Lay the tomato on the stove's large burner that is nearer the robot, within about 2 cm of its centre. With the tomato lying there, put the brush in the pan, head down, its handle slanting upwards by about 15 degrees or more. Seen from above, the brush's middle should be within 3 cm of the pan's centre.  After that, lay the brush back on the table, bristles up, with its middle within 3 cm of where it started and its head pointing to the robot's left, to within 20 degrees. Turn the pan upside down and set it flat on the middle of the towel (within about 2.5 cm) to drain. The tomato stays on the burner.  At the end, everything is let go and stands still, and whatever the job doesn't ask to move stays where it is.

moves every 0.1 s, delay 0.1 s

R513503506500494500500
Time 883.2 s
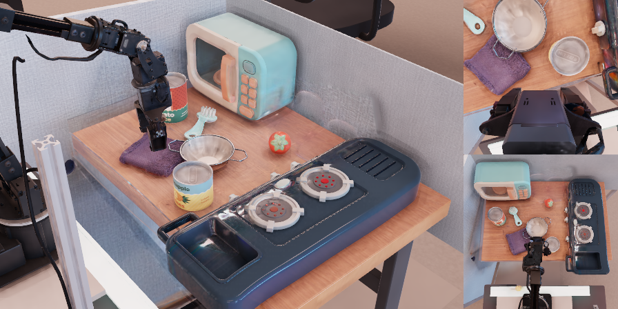C535 R468634453507600503458500591052

R528506511499490500500
R531509512498490501500
R531512511498491502500
R534511511498490502500
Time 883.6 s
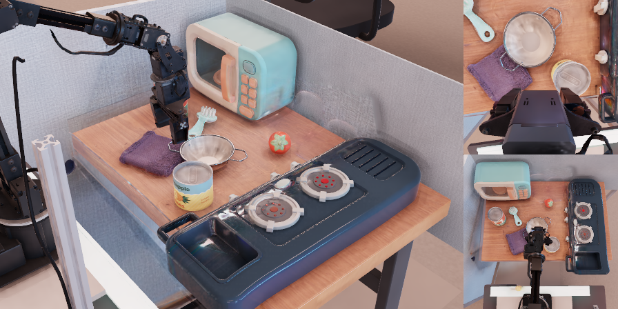C535 R477634458507600503442502581052

R532511510499492502500
R530512509499492503500
R533512510498490503500
R531511509498491502500
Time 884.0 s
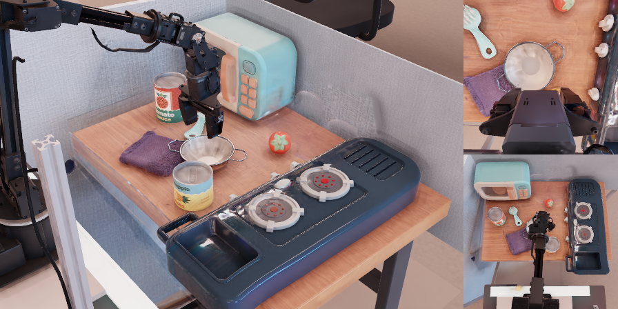C535 R490636464507600503428503569052

R531512510499491502500
R533512510499490502500
R531513509498491502500
R531514509498492503500
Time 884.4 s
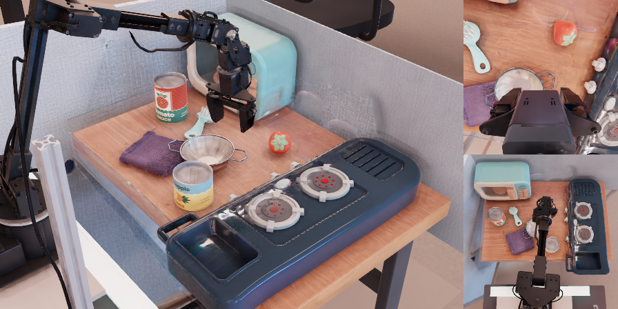C535 R502638471505600502416503554052

R532513510499491502500
R529513508499492502500
R518511502499496502500
R515510501499497502500
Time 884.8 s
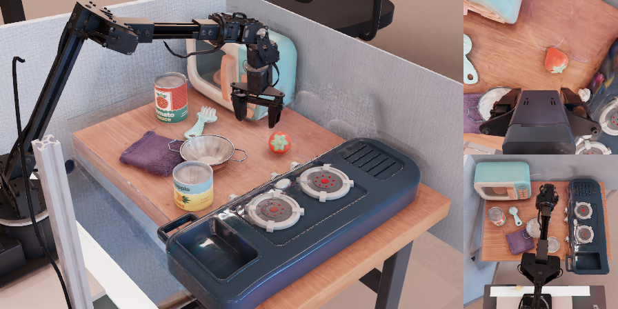C535 R513640476504600501409503540052

R516508502499497502500
R517508502499497501500
R514510499499498501500
R512509498499499501500
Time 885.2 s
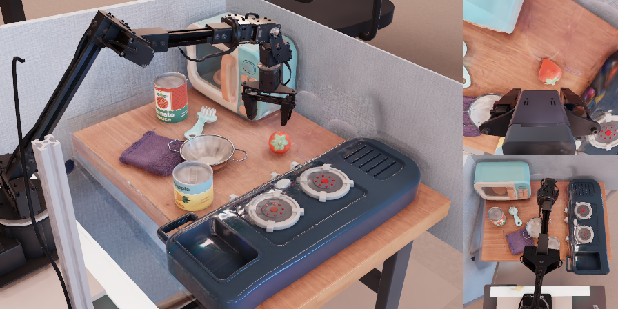C535 R518641479503600500406503533052

R511508497499500502500
R511507497500500501500
R510507497500500501500
R509507497499500501500
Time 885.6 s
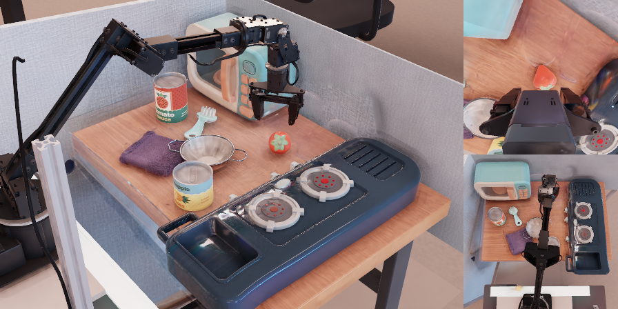C535 R522642481503600500404502528052

R508507497
R505507495
R504506494
R504504494
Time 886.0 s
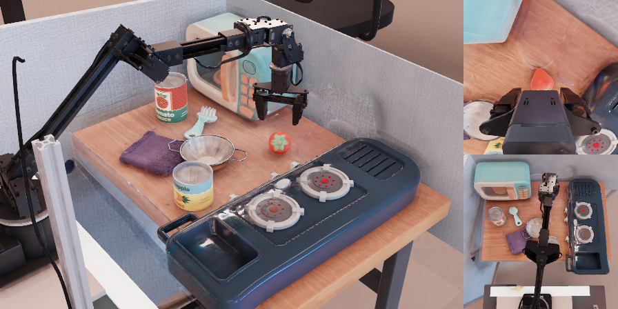C535 R523643482502600500404502527052

R503504494
R503505494
R503505494
R503504495
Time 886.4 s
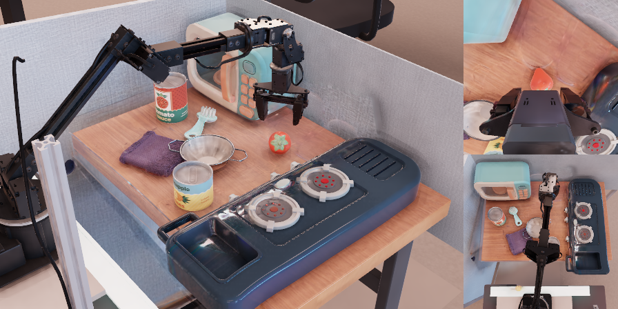C535 R523643481502600500404502527052

R502503497
hold
hold
hold
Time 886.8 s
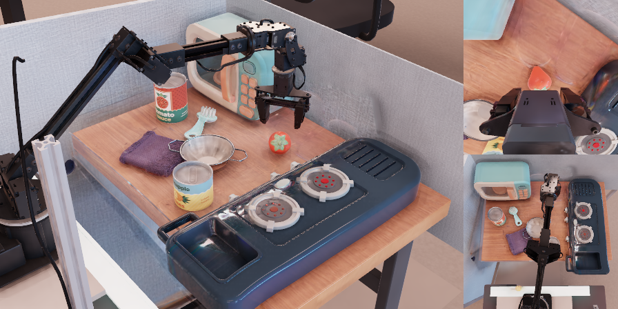C535 R524644480501600499404502528052

R500513500
R499526500
R498531500
R497531500
R499519500
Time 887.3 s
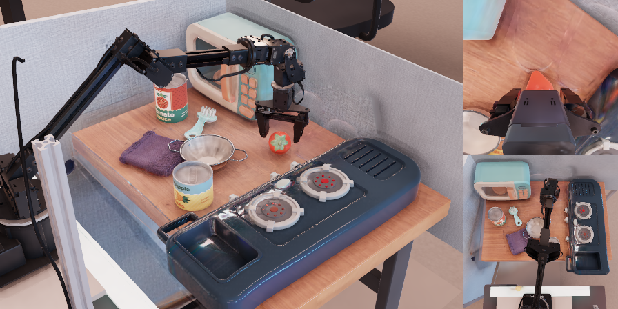C535 R524652480502600499404502528052

R499510501
R500504501501499500494
R500501501501499500494
R500501501500500500488
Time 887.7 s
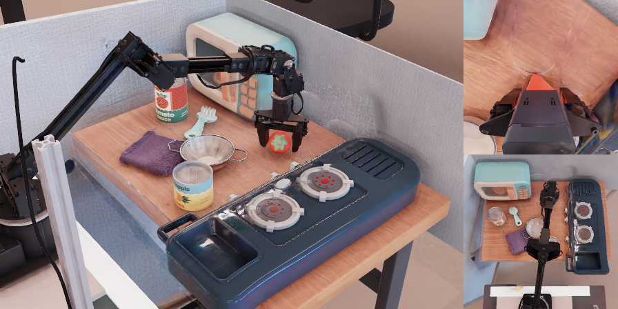C535 R524656480501600499404502528048

R500501501500500500488
R500501501501500500488
R499501501501500500488
R500500501500500500488
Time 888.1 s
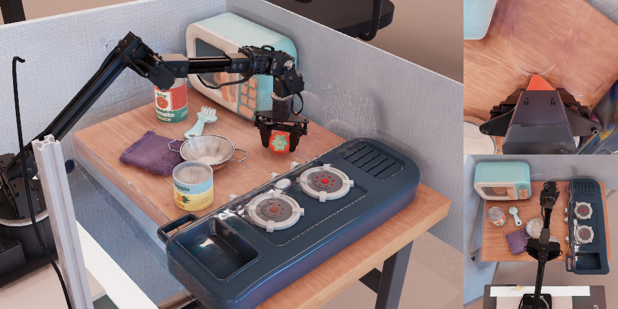C535 R524656480501600499404502528039

R500500501500500500488
R500500501500500500504
hold
R500486501
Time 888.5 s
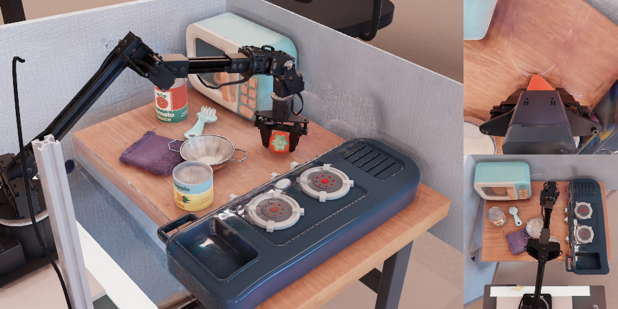C535 R524656480501600499404502528039

R500473501
R502463502
R502460502
R503470502
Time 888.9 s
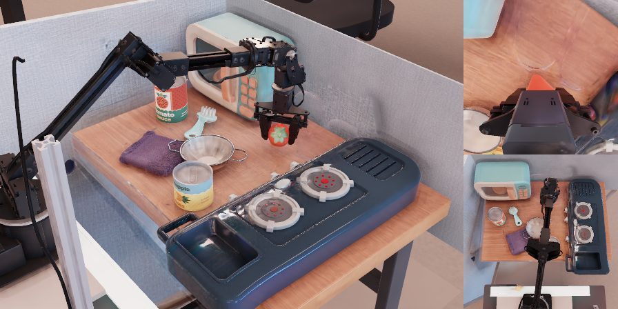C535 R523650480498600497404499528039

R502484502
R500492500
R500494500
R500494500
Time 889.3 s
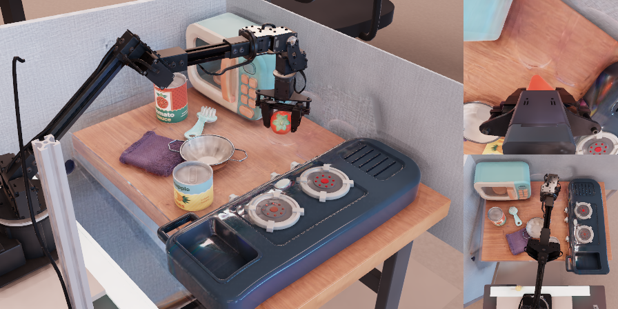C535 R524646480500600498404500528039

R500493500
R500494500
R500496501
R500498500
hold
